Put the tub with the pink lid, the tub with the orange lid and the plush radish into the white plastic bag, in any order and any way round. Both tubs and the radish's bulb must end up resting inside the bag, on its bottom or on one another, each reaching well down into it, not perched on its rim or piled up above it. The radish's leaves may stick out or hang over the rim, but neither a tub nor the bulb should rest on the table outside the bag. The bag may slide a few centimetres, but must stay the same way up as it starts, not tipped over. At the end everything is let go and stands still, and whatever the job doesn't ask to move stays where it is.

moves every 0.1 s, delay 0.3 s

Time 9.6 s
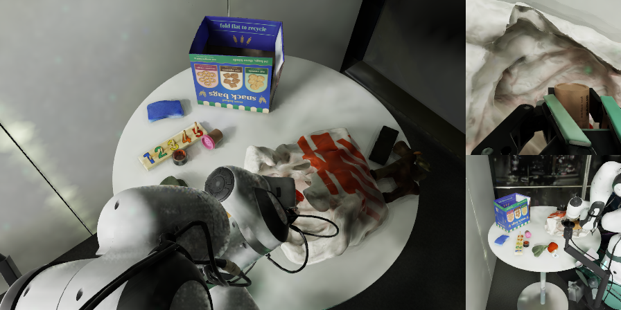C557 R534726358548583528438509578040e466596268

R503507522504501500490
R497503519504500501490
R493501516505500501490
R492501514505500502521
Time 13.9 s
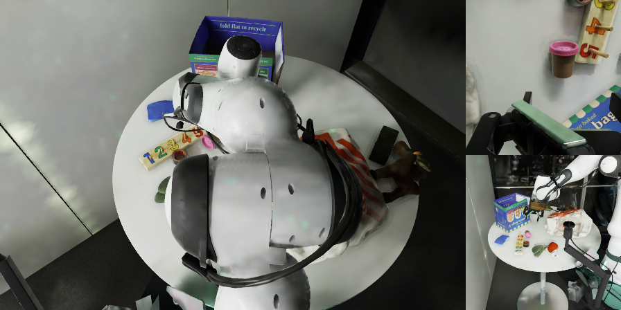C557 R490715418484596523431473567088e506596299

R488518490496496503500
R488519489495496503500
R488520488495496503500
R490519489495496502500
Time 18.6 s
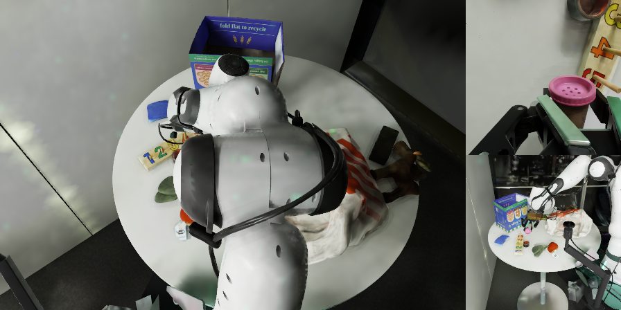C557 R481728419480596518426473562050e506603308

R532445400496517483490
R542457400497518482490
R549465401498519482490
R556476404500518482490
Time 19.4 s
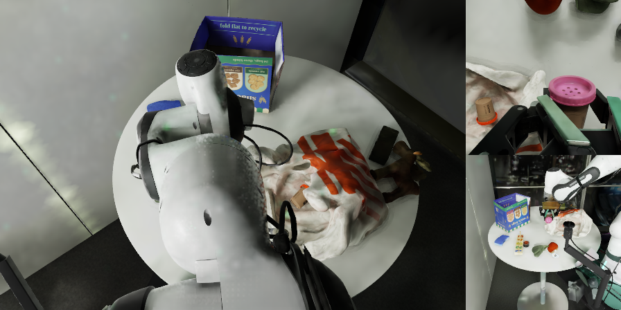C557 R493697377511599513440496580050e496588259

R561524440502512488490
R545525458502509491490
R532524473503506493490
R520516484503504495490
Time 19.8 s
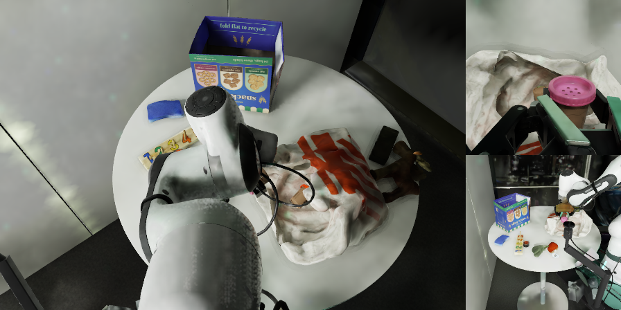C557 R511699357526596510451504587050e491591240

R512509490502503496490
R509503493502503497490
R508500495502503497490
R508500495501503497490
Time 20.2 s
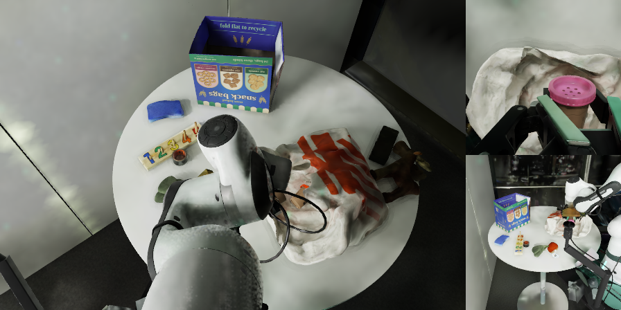C557 R519705350531595510455505589050e488593235

R508500494501502497490
R506500494501502497490
R504500495
R502499497
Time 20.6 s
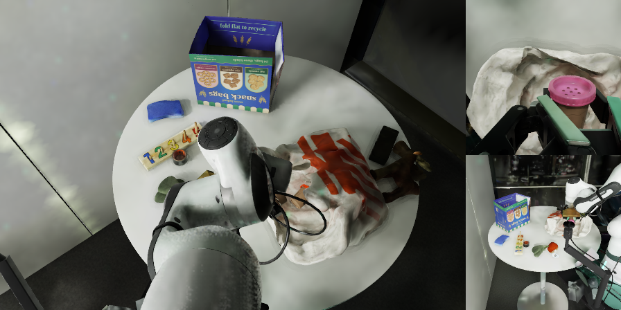C557 R520706349532594510457505590050e488593235

hold
hold
hold
hold
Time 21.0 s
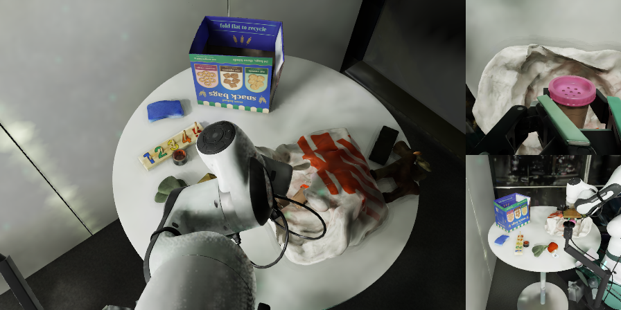C557 R521706348534593510458505591050e486594234

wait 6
R502507501
R505513501500500499490
R513527501500501494490
R520540501500502490490
R527549501500502487490
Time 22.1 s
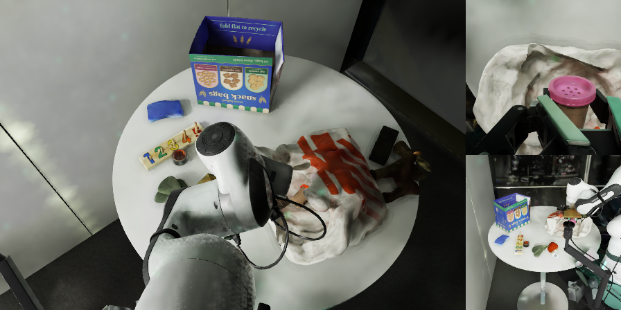C557 R522706348534593511458505591050e485594234

R531553502500503486490
R533550504500503487490
R532546506501503489490
R528538508501502493490
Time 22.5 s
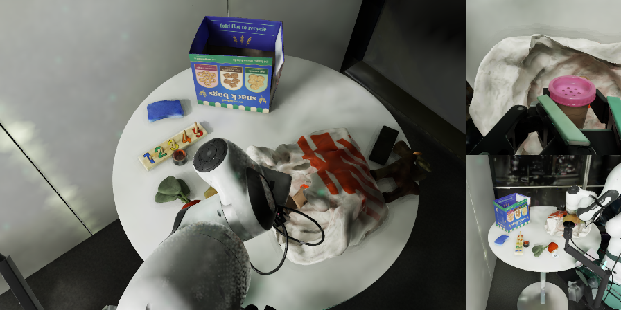C557 R529715348546588512459509591050e482592244

R525531511501502496490
R520523513e540495547
R516518514e545495536
R511513512
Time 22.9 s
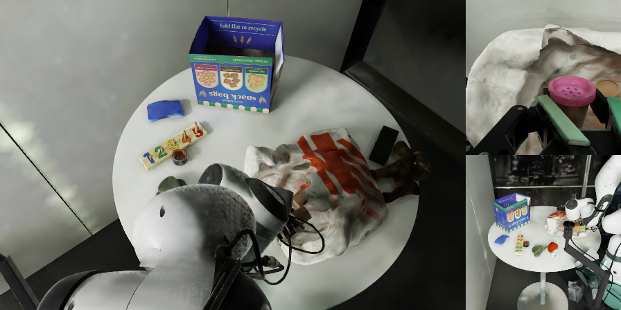C557 R539728347558581511462514592050e481591264

R509509509
R507505507
R505502505
R504500504500501499514
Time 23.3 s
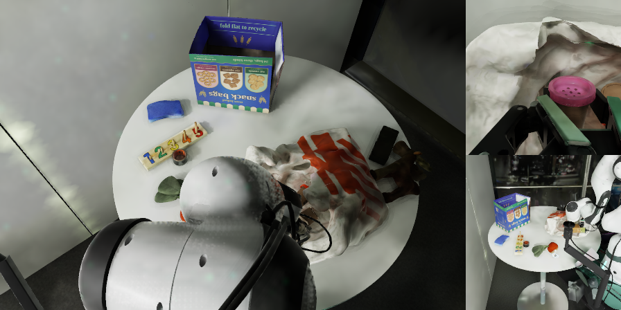C557 R544733349558581512462513592050e489589274

R504500503500501498513
R504499502500501498513
R504499502499501498507
R503500501
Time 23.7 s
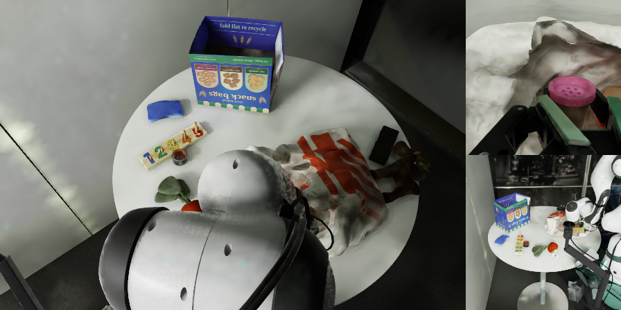C557 R544734350557582512463512592050e493589276

hold
hold
hold
hold
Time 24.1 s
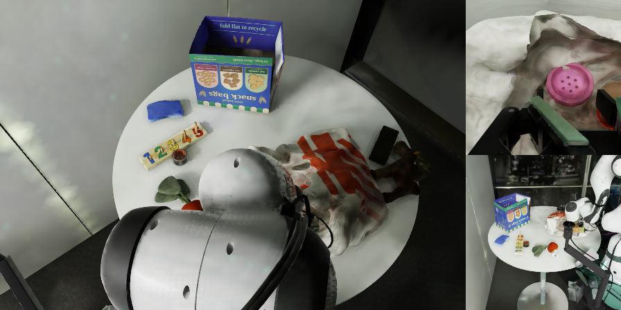C557 R545734351558580512463513592063e493589276

hold
hold
hold
R492493499
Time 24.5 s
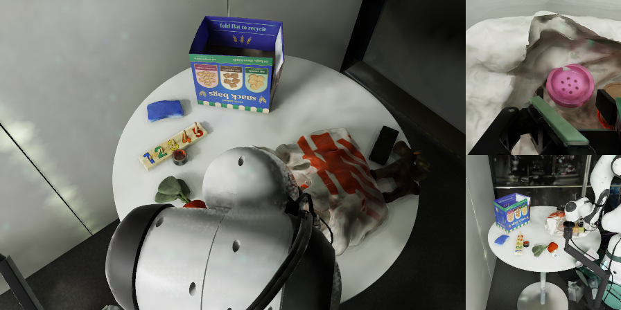C557 R545734351558581511464514592063e494589277

R484487497
R465469494500499505500
R451451491499497510500
R444430490500496515500e462510381
R440413490502495519500e481516364
R426420499504505518500e492513393
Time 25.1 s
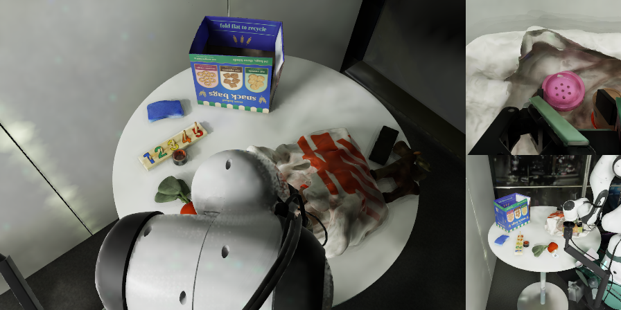C557 R540733350554584508465514593063e491589273

R411435507506515515500e499510430
R403460517506527511525
R405483524505537508525
R407502530503546506522
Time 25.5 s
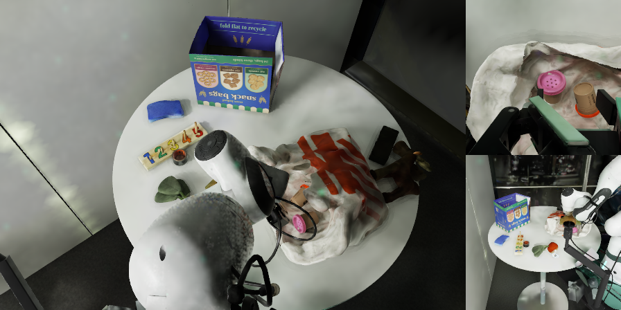C557 R524715350543590505468510594063e484590252

R406514535501551506512
R409521538500551505500
R432518532499539506500
R433519535498538504500
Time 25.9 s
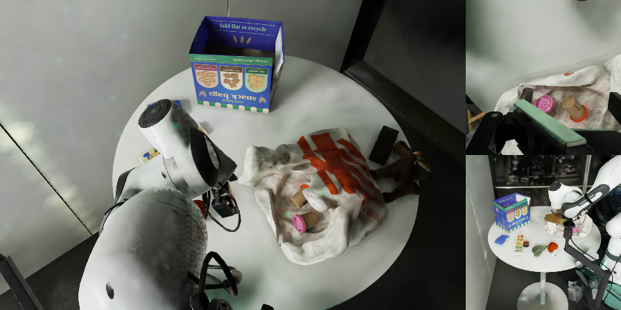C557 R500707354540592500496501600085e483591248

R438521532498534502500
R434524532498532500500
R445527524498524500500
R459527517497518499500e479521547
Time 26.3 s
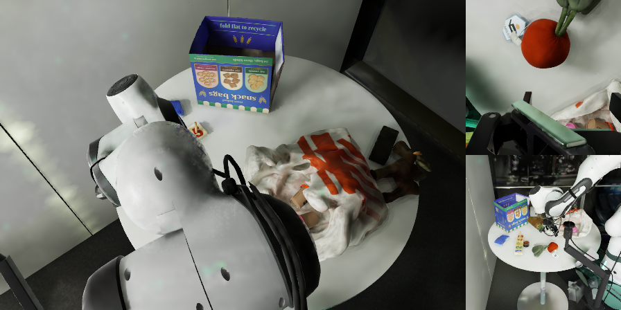C557 R476712363535593485541499591088e491590277

R476519510498511498500e475514526
R484509506499507498500e479507511
R490499503500505499500
R494494503500503500500
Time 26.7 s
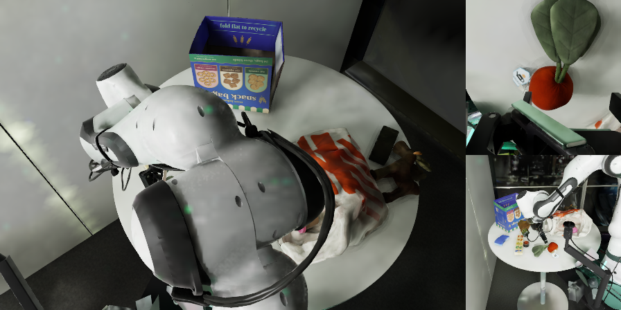C557 R462720369530592477560501580088e496595296

R496493502
R496493501
R496494500
R496495500
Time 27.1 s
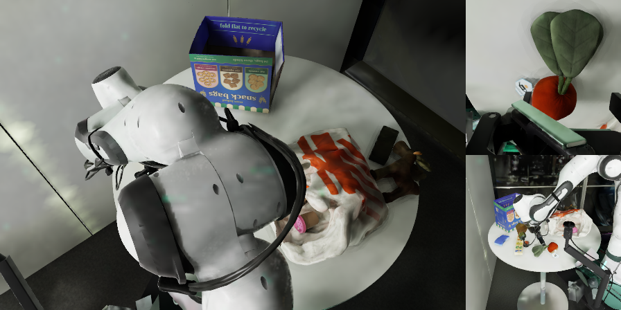C557 R460722370532592475563499578088e492597300

R497496499
R499497499
R501498499
R502498499
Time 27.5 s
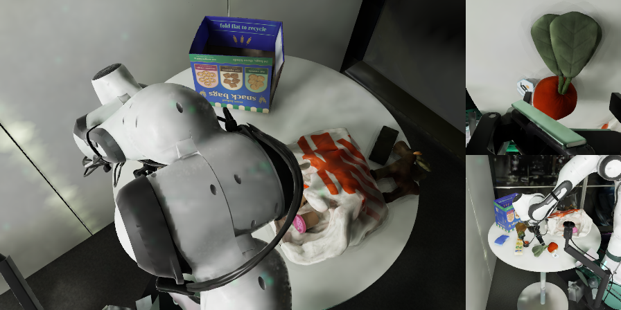C557 R459721371531592474564500577088e491597300

R502499499
R502499499
R501499499
R501499499
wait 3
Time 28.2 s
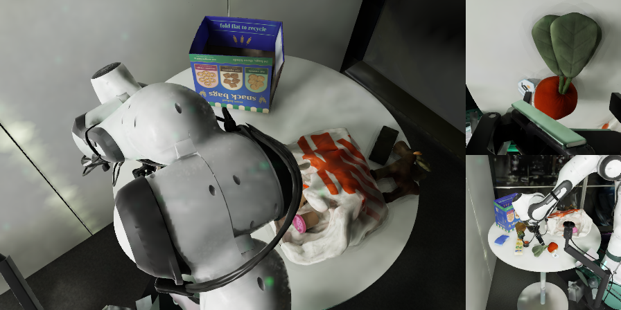C557 R459721371530592474565500576088e491597299

R501501498
R501501498
hold
hold
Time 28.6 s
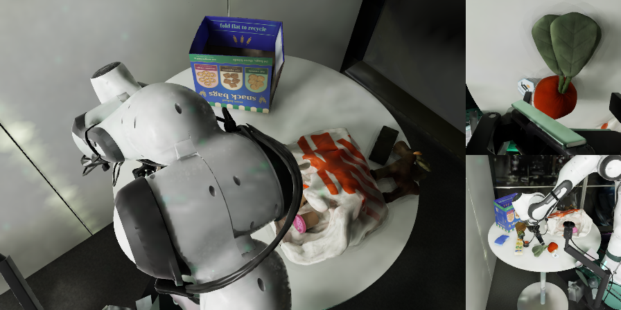C557 R459721371530592474564500577088e491597299

hold
hold
hold
R502507500501500501474
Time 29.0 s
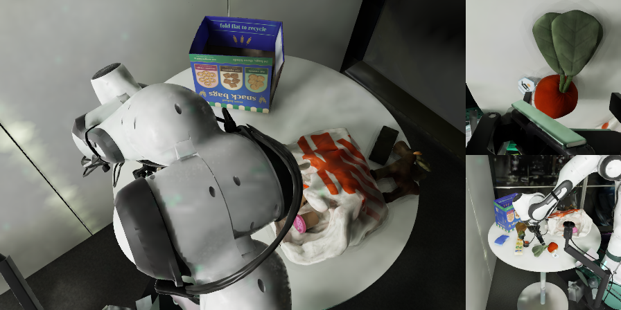C557 R459721370531592474564500577088e491597299

R504514500501500501474
R508528497501500501478
R512539495501500501488
R513542495
R511541495
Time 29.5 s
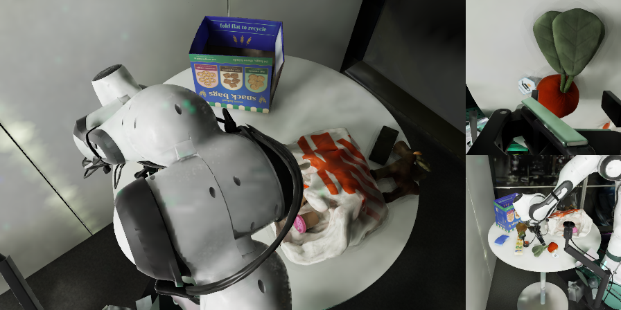C557 R460722369530592474564501577069e491597299

R506533498
R502524501
R499516504502498499460
R498512506502499499460
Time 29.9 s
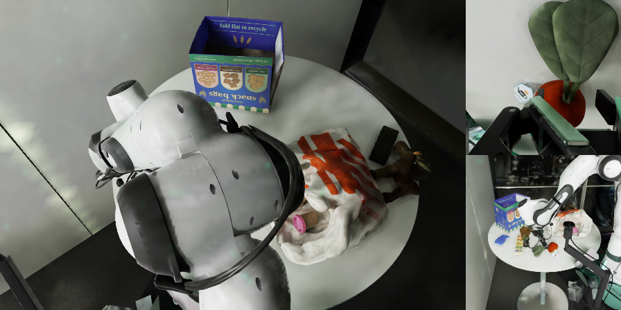C557 R464731366529592473565502576062e491598300

R498509507502499499460
R498509506501499499460
R497508506501499500462
R497508506501499500472
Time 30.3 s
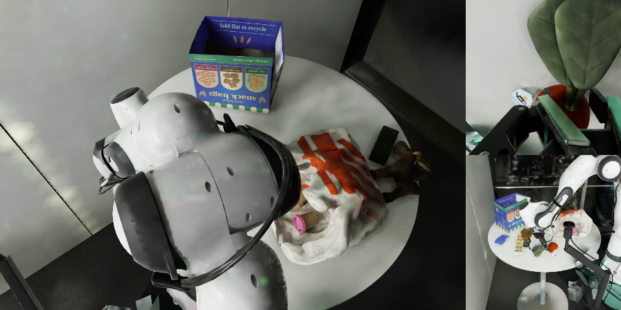C557 R465735365529592474565501576043e491598301

R497508505501499500481
R498507504500499500485
R498496504500499500486
R499485504500499500487
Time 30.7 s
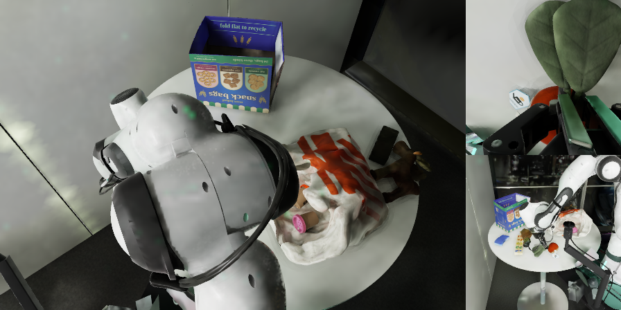C557 R465735365529592474565501576014e490598301

R506460500500491503487e505485470
R514435496499483506490e513476448
R530419485498469511490
R543412473497459515490
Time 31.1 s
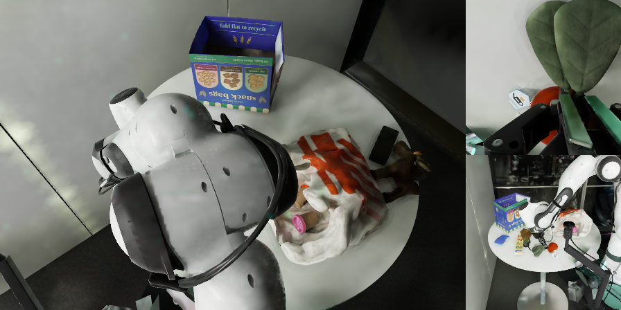C557 R465735366529592475564501577013e490598299

R555423461498451516490
R563437452498448516490
R567455448500446514490
R566468449501445514490
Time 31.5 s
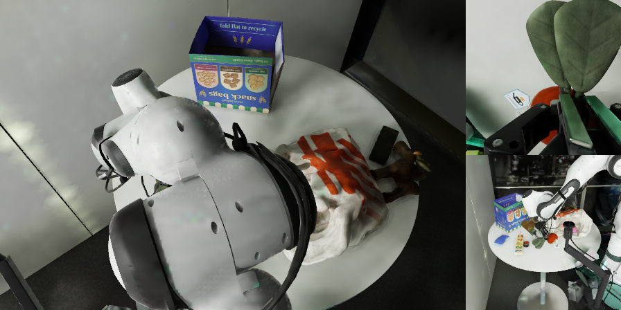C557 R471718369526595483535507593013e494592286

R569479449503445512490
R572485450505444510490
R571493451507449507490
R567498453507454506490
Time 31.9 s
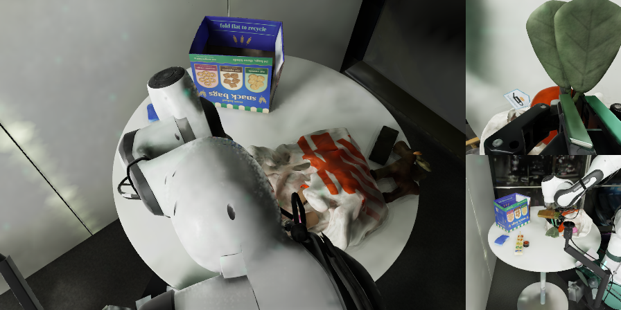C557 R489705359518598493480511597013e504588260

R549505461507466504490
R532509470506476503490e508526442
R516506480505487501490e500517462
R508503488503493499490
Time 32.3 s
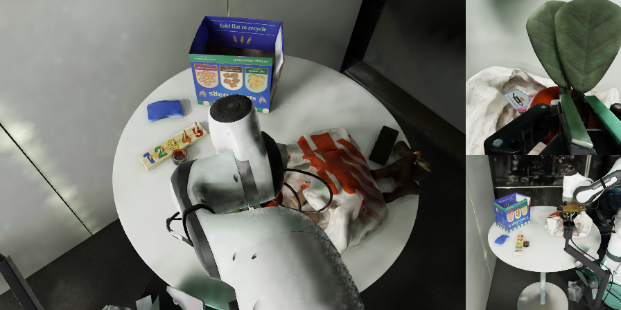C557 R510703348511599503435505576013e513593237

R506499492502497498490
R506498495
R507497495
R507497495
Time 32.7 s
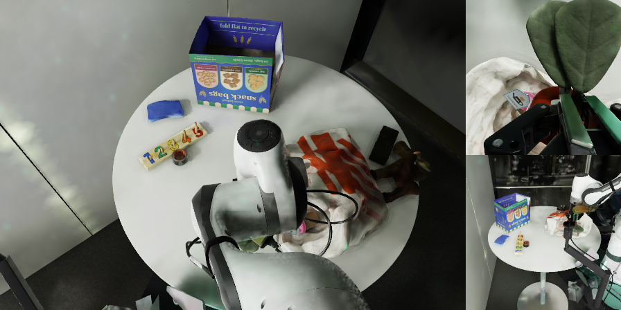C557 R514706343507599508424500565013e516597227

R506497495
R504497495
R502498496
R501499497
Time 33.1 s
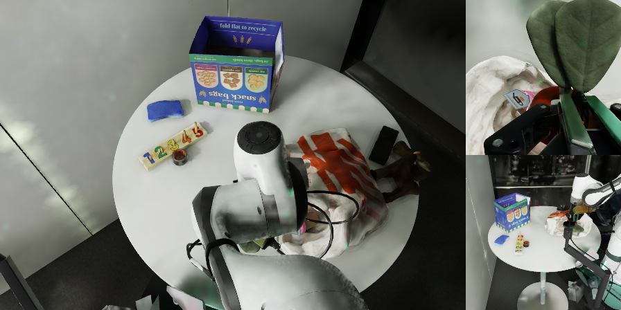C557 R515706343507599509423500564013e515597226

hold
hold
hold
hold
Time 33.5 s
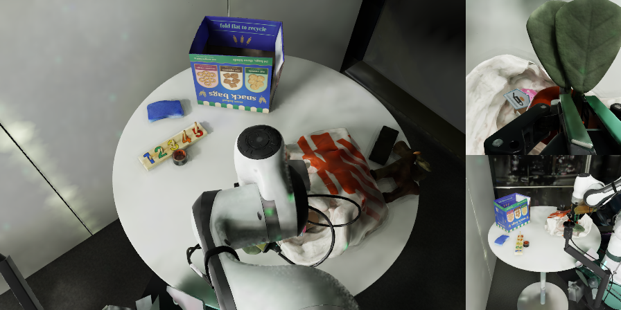C557 R516705342508599510423500564013e515599223

R501508500
R501515500
R504533503
R507549508
R513557515
R518560519
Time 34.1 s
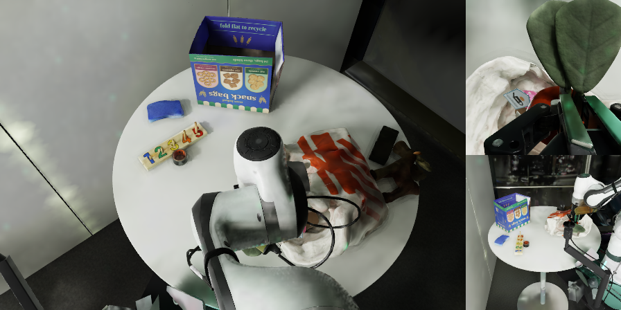C557 R516707341509599510423501564013e514598224

R523551525
R526542529
R527530530
R527520530
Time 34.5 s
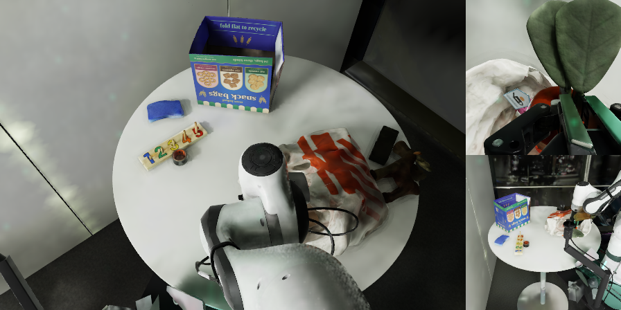C557 R518718343509599511422500563013e513594234

R522514525
R516510521
R510507516
R505505512
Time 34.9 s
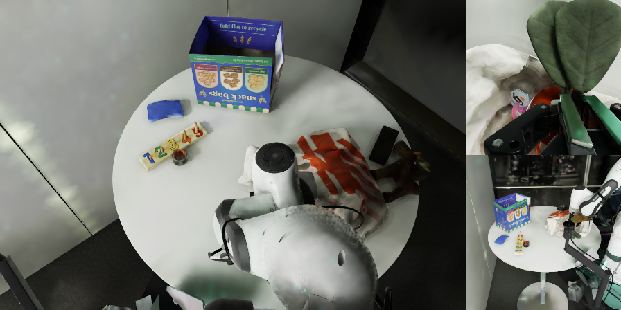C557 R525728349509599509423501564013e512589252

R502504510501501501526
R501504509501501501526
R500504509501501502525
R500504509501501502516
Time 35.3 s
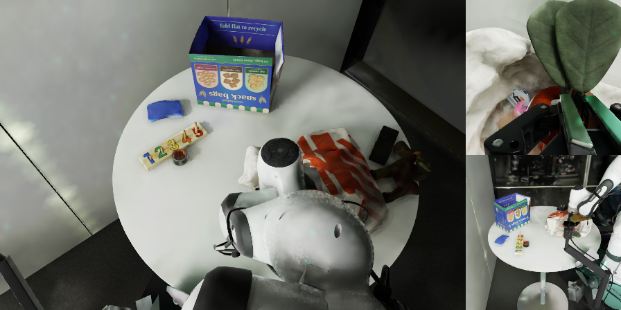C557 R528729351510599508423502564013e512588258

R500504507501501501506
R500503505
R499502503
R499501502
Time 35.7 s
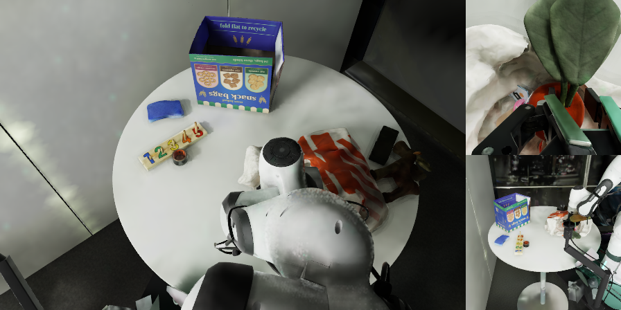C557 R528729352509599509423501564038e512588259

hold
hold
hold
hold
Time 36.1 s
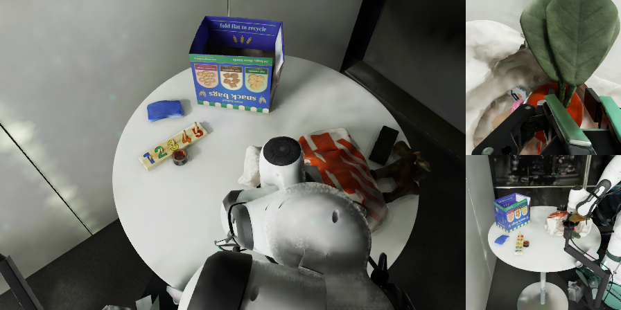C557 R529730353509599509423501564038e512588261

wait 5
R498491498
R497484497
R493465495501501499500
R490448492501502497500
R486433489503505492540
R485424487505507488540
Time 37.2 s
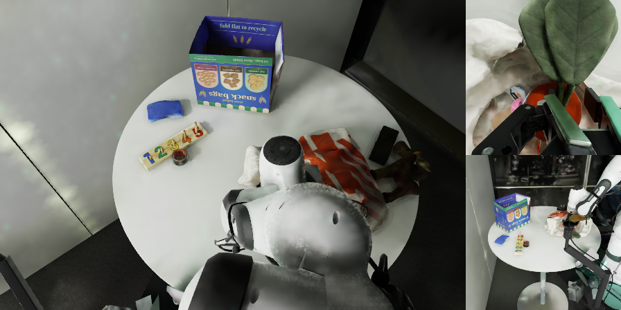C557 R528729354509599510424500564038e512588259

R488427484506508487540
R494433482507508486536
R500449483505506489527
R504463485503504491517
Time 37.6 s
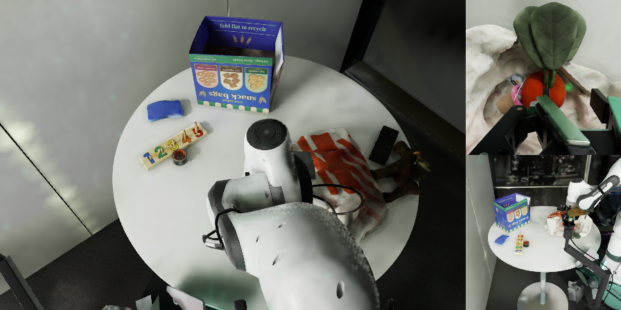C557 R523713354514598512426502568056e512591244

R508479488501503493508
R509490490500502495500
R509496491499502495500
R509499492498502495500
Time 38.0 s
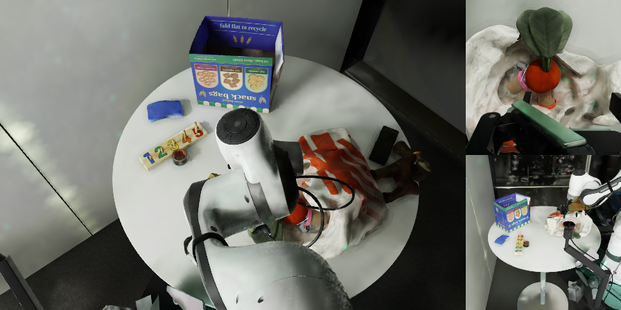C557 R519698352521596517430503571088e511595229

R509499492498501495500
R509499492498501495500
R508499494499501496500
R506499496
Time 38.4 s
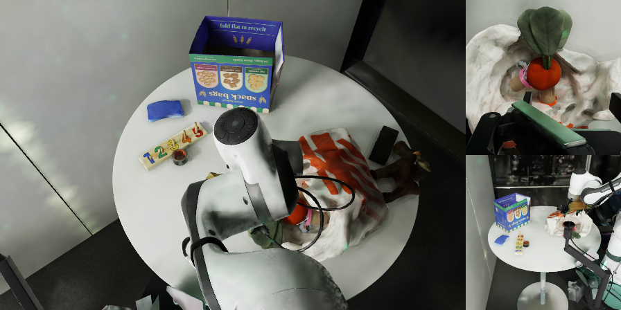C557 R519696351523596518431503572088e511596226

R503499497
R501500498
hold
hold
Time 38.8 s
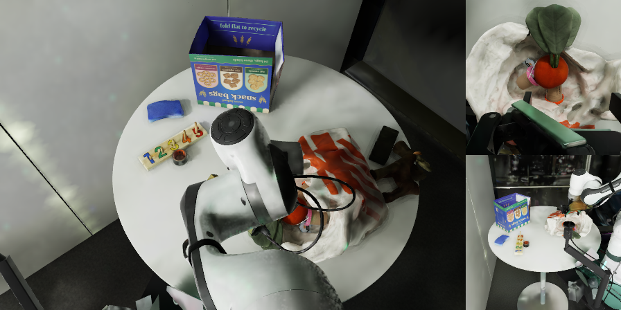C557 R521696350526595516431507572088e509596226

hold
hold
hold
hold
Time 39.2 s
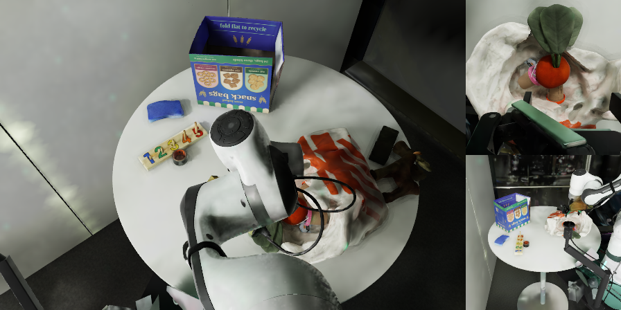C557 R522696350527595516432507573088e509597225

hold
hold
hold
hold
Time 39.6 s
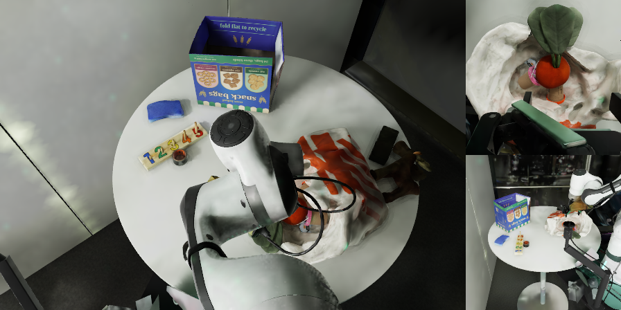C557 R522696349527595516432507573088e509597225

hold
hold
hold
hold
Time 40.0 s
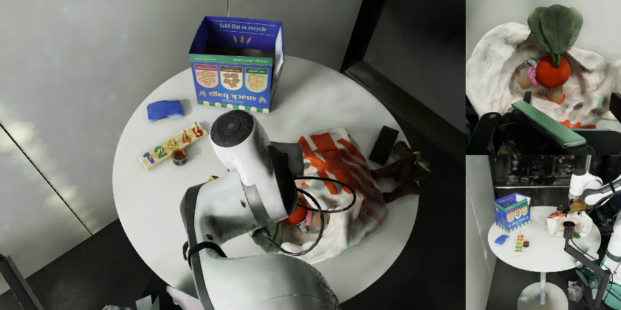C557 R522696349527595516432507573088e509597225

hold
hold
hold
hold
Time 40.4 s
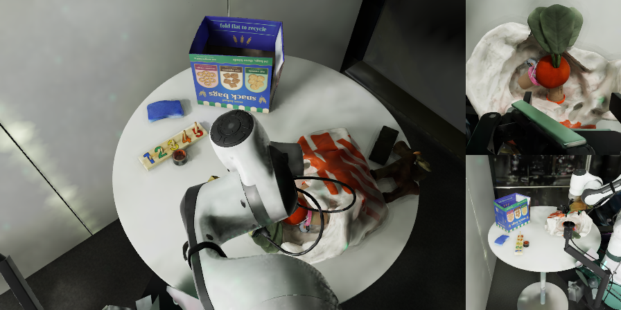C557 R522696349527595516432507573088e509597225

done
